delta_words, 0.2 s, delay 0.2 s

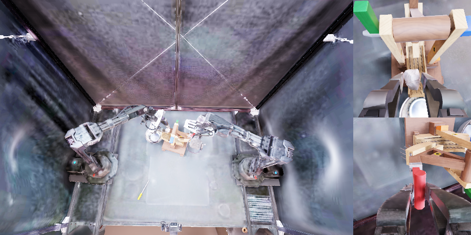R 107 873 318, -17 98 5, -94 -18 28, 13. L -43 976 377, 51 84 -19, -34 0 -94, 26. Camera 1142, 1 91 42, 100 -1 0

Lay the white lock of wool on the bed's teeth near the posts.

R right 0 close 12 L right 8 down 42 near 14 ccw 3 tipright 2 close 15
